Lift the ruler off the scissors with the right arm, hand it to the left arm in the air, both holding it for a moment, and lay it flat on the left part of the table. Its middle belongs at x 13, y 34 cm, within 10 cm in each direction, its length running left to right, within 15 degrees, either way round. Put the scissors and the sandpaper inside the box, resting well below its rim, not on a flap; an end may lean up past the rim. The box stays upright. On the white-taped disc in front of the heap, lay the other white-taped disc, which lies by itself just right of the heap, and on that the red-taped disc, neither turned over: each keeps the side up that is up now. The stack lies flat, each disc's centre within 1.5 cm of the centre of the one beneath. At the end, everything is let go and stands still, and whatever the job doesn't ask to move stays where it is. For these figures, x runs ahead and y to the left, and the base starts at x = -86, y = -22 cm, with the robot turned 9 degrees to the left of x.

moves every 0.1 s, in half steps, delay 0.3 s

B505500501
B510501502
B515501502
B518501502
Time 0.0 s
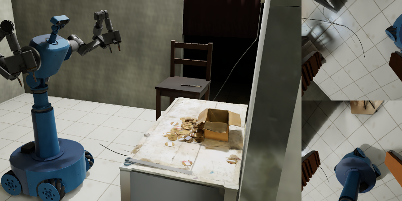C521 R341620629523597498414520454068 L430621855522597493415516449068 E500537

B519502502
B519502502
B519503502
B519502502
B519503503
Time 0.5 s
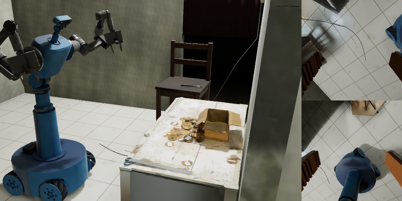C521 R345620627523597498414520453068 L434621854522597493415516449068 E500537

B519502503
B519503502
B519502502
B519503502
B519502503
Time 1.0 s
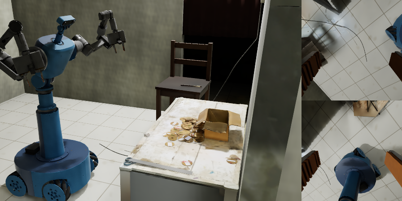C521 R352620626523597498414520453068 L439621853522597493416516449068 E500537

B519503503
B519502502
B518503502
B518502502
B518503502
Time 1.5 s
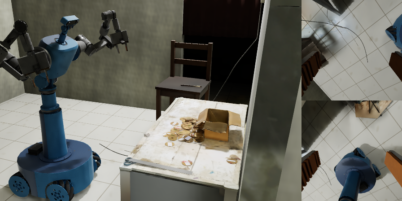C521 R360620625523597498414520452068 L446621853522597494416516448068 E500537

B519502503
B519503503
B519502502
B519503502
B519502502
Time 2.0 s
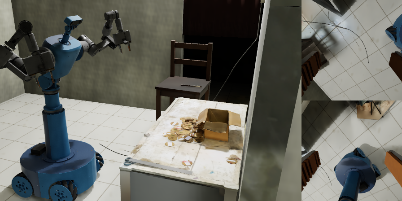C521 R366620624523597499415520452068 L451621852523597494416516448068 E500537

B519503502
B519502503
B519503503
B519502503
B519503502
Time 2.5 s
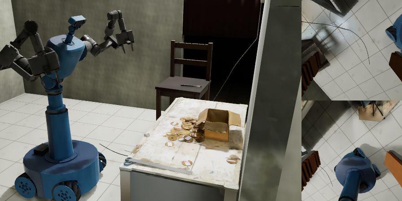C521 R373620623523597499415520452068 L457621851523597494417516447068 E500537

B519502502
B519503502
B519502502
B519503503
B519502503
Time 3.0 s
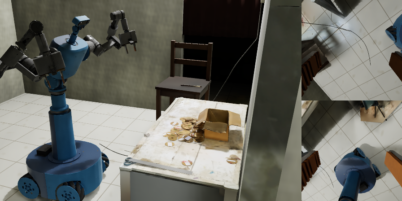C521 R380620622523597499415520451068 L463621851523597494417516447068 E500537

B519503502
B519502502
B519503502
B519502502
B519503503
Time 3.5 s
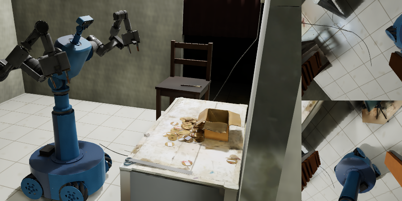C521 R387620621523597499415520450068 L468621850523597494417516446068 E500537

B518502503
B518503502
B518502502
B519503502
B519502503
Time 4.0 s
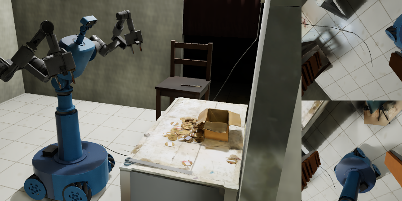C521 R395620619523597499416520450068 L475621850523597494417516446068 E500537

B519503503
B519502503
B519503502
B519502502
B519503502
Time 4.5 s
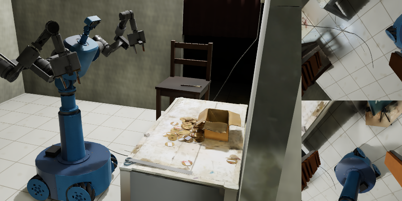C521 R402620619523597499416520450068 L480621849523597494418516445068 E500537

B519502502
B519503502
B519502503
B519503503
B519502502
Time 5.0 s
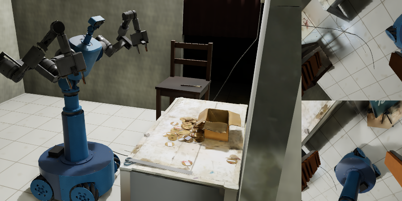C521 R409620618523597499416520449068 L486621849523597494418516445068 E500537

B519503502
B519502502
B519502502
B519502503
B519503503
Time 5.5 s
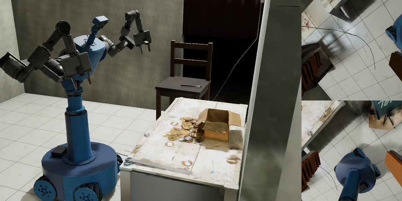C521 R416620617523597499416520449068 L492621848523597495418516445068 E500537

B519503502
B519503502
B519502502
B519502502
B519502503
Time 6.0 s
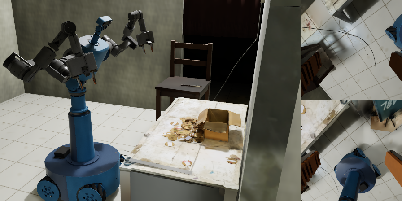C521 R423620616523597500417520448068 L498621848523597495419516444068 E500537

B519503503
B519503503
B519503502
B518502502
B518502502
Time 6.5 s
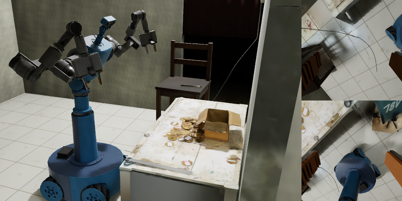C521 R429620615523597500417520448068 L503621847523597495419516444068 E500537

B518502502
B519503502
B519503503
B519503503
B519502502
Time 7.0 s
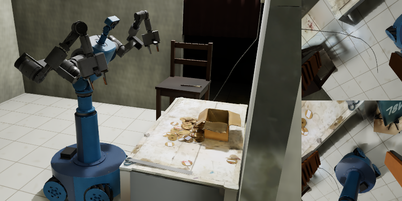C521 R437620614523597500417520447068 L509621847523597495419516443068 E500537

B519502502
B519502502
B519502502
B519503503
B519503503
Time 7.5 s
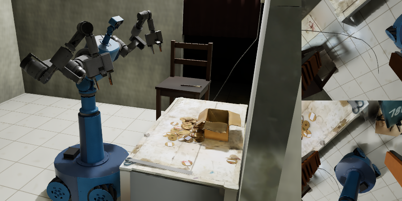C521 R444620614523597500418520447068 L515621847523597495420516443068 E500537

B519503502
B519502502
B519502502
B519502503
B519502503
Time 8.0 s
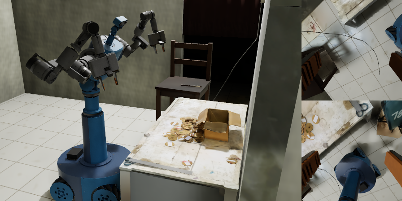C521 R450620613523597500418520446068 L520621846523597495420516442068 E500537

B519503503
B519503502
B519503502
B519502502
B519502502
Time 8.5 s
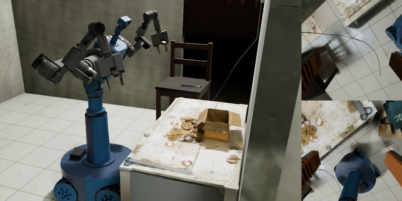C521 R458620612523597500418520446068 L527621846523597495420516442068 E500537

B519502502
B519502503
B519503502
B519503502
B519503503
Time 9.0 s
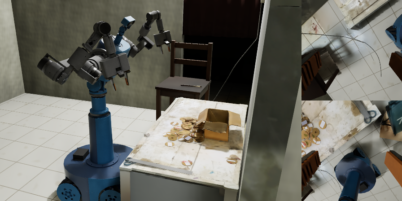C521 R465620612523597500419520445068 L532621846523597495421516441068 E500537

B519502503
B519502503
B519502502
B519502502
B519503502
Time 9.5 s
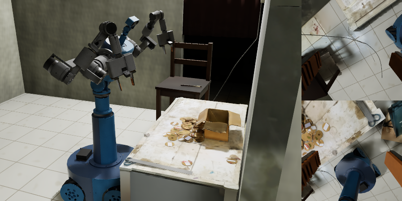C521 R472620611523597501419520445068 L538621846523597496421516441068 E500537

B519503502
B519503502
B519502503
B519502503
B519502503
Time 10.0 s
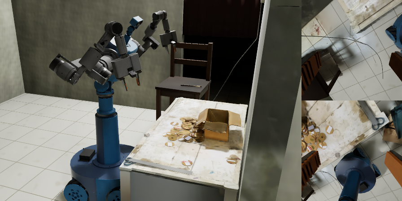C521 R479620611523597501419520445068 L544621845523597496421516441068 E500537

B519502502
B519503502
B514502502
B509502501
hold
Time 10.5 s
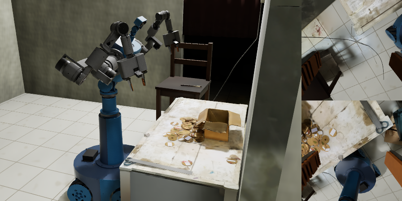C521 R486620610523597501419520444068 L549621845523597496422516440068 E500537

hold
hold
hold
E384619
E384619
E427576
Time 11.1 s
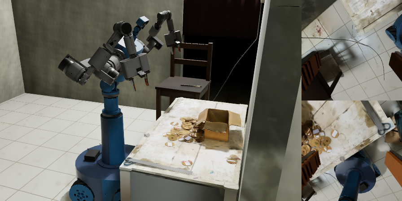C521 R490620610523597501420520444068 L552621845523597496422516440068 E498539

E481520
hold
hold
R503508498500508500500
R506516494503514501500
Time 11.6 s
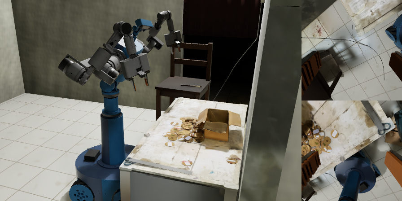C521 R490620610523597501420520444068 L552621845523597496422516440068 E477560

R509534485504528502500
R515548479504544502500
R519562474507554503500
R521570470508562502500
R520574468508566505500
R519576469508564505500
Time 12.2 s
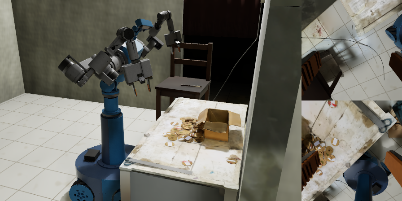C521 R493628606522598497407520469068 L552621845523597496422516440068 E477560

R521576470508564505495
R520576468507564503495
R520574468507564503500
R519574469508564505500
R520576471508564505500
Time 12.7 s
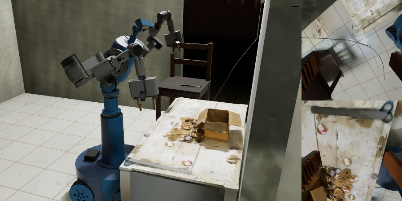C521 R499648598516598493406518530065 L552621845523597496422516440068 E477560

R521576470508564505500
R521576470508564505495
R521574470508564505495
R521574470508564502500
R520574471508564502500
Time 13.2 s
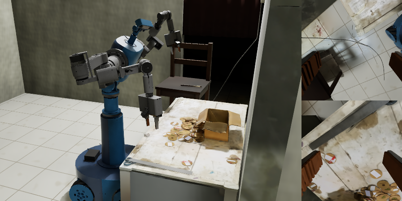C521 R504667590509599492443511581062 L552621845523597496422516440068 E477560

R520574471508564505500
R522574472508562505500
R521566477507554503500
R516558480507548503500
R510540486504532502500
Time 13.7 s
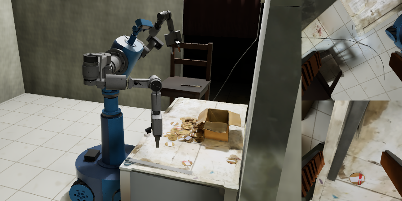C521 R510687581502600496502504600060 L552621845523597496422516440068 E477560

R507524493503518501500
R503510498503508501500
hold
hold
hold
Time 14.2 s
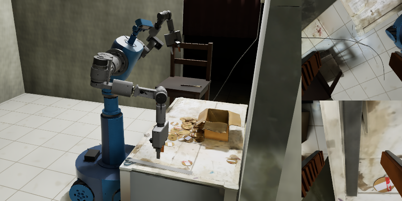C521 R514698577500600500533500594060 L552621845523597496422516440068 E477560

hold
R500510500500502500495
R502520499500502500495
R502542499500500500495
R499562498
R499560498
R500552500
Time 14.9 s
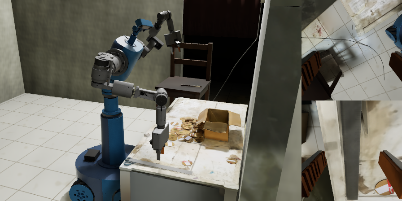C521 R514701577500600501534499594054 L552621845523597496422516440068 E477560

R501536502
R498520501
R500508500
hold
hold
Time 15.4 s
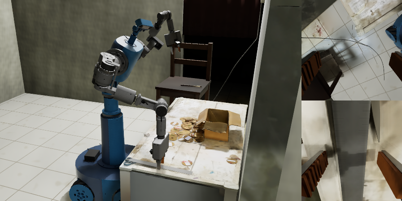C521 R514713577500600501535499594052 L552621845523597496422516440068 E477560

hold
R500502500
R500504500
R500504500
R500504500
R500504500
R500504500
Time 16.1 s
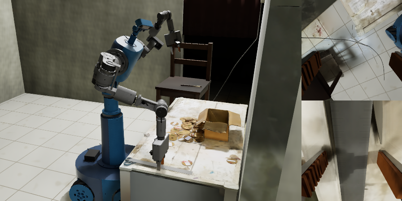C521 R514715577500600501535499594052 L552621845523597496422516440068 E477560

R500500500
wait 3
R498498501
hold
R500500500500500500460
R500500500500500500460
R500500500500500500471
R500502500500500500471
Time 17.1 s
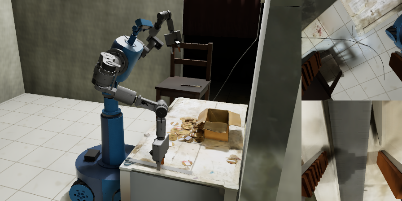C521 R514715577500600501534499594041 L552621845523597496422516440068 E477560

R500502500500500500471
R500490500
R500480500
R500462500
R500446500
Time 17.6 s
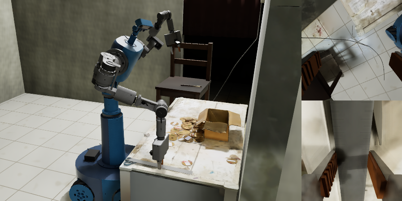C521 R514715577500600501534499594029 L552621845523597496422516440068 E477560

R502466499
R502492499
hold
hold
R500494507 L499504494
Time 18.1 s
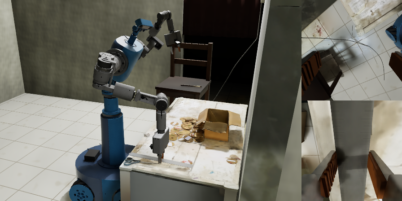C521 R514706577500600500534499594029 L552621845523597496422516440068 E477560

R500488514500496500490 L497508488501504502500
R502474529500492500490 L495516473501508502500
R503460543500490500490 L493524462501510502500
R507448564500484500490 L488536446502516503500
R508442580498480501490 L486544433503518505500
R510452598500472500490 L484550422504520507500
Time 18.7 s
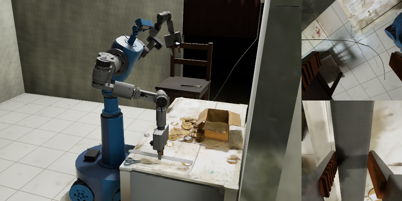C521 R514702582500600501530499595029 L551624841522597496419516443068 E477560

R510462610500464500490 L482554415504524507500
R511480616500458500490 L480554411503526505500
R511494618499454498490 L480556411505524504500
R509504620500454500490 L481556413506524506500
R511506618500456500490 L481556413504526507500
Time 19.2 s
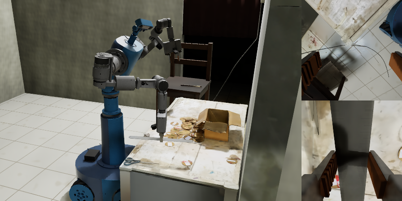C521 R516690606499600500506500600029 L547636822517598495410513459068 E477560

R510508621500456500490 L480556411504524507495
R510508621500454500490 L480556411504524507495
R510508621500454500490 L481556413504524507500
R508508622500456500490 L481556413505524504500
R508508622500456500490 L480556411505526504500
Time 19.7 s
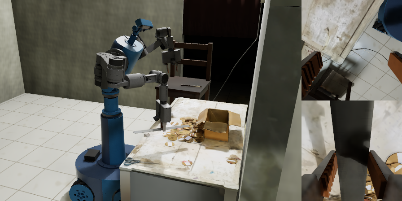C521 R519691638500600500465500594029 L542651798510599496402509481065 E477560

R508506622500454500490 L480556411504526507500
R508506622500454500490 L479556410504524507500
R508508622501456502490 L477556411504524507500
R508508622501456502490 L478556412503524505500
R507506623500456500490 L480556411503522505500
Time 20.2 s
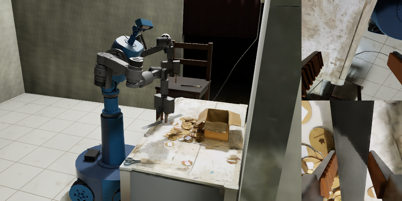C521 R522692670500600500430500571029 L538665775504600498400505503064 E477560

R506506619500458500490 L480550418502514503500
R506506614500460500490 L481546425
R504506592500466500490 L485536439
R502504574502474499490 L486528452
R502502548502484499490 L491520468
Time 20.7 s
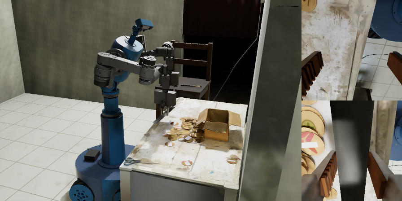C521 R525694701500600500407500538029 L533679752500600500402500520064 E477560

R501502532500490500490 L494512480
R501502513 L497504492
R499500506
hold
hold
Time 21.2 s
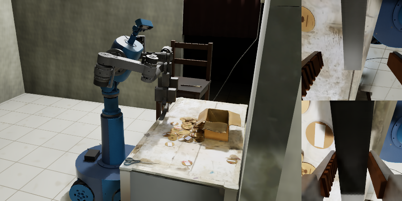C521 R526695715500600500402500521029 L531685743500600500402500520064 E477560

L500512500500500500493
L500520500500500500493
L502538499500500500489
L502554499500500500491
L500544500501500502493
L500530500501500502495
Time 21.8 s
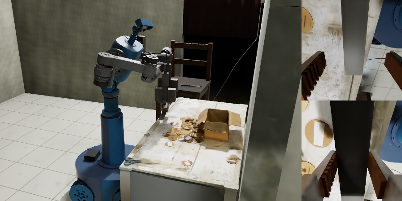C521 R525695715500600500402500521029 L531688743501600500402500520056 E477560

L500514500500500500460
L498504501500500500460
L500500500500500500472
L500500500500502500472
L500500500500500500472
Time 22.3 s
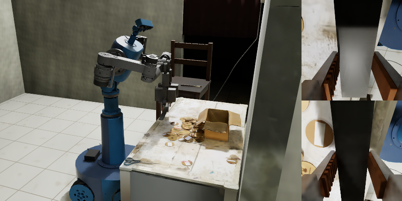C521 R526695715500600500402500521029 L531696743500600500402500520029 E477560

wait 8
R500500500500500500539
R500500500500500500539
R500500500500500500526
hold
hold
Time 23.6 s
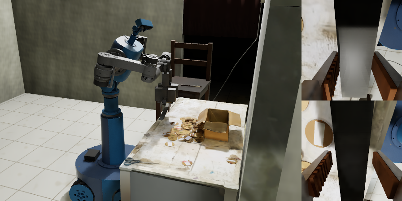C521 R526695715500600500402500521055 L531696743500600500402500520029 E477560

hold
R499498498 L502502511
R500496496 L503504519
R498492489 L510510543
R498488485 L515514561
R497482481 L535514582500502500490
R497480476 L551516596
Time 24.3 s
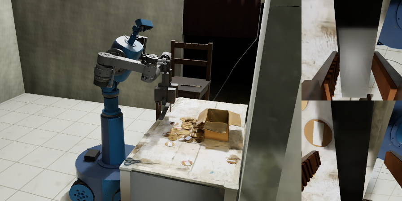C521 R525695715500600500402500520068 L531696744500600500402500521029 E477560

R498480466 L575512592500506500490
R499482461 L591506585500510500490
R500490455 L598504580500508500490
R501496450 L599504579500508500490
R504502443 L599504579500508500490
